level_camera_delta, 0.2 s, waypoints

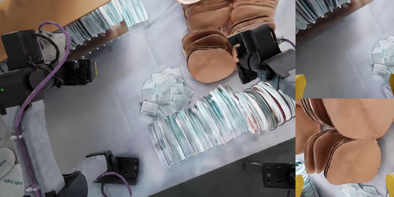R 151 788 305, -22 86 46, 30 51 -81, 93. L -318 615 237, 4 88 47, 100 -1 -7, 93. Camera 932, -17 96 22, 98 17 0

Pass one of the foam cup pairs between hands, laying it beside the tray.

R500523510501504500500
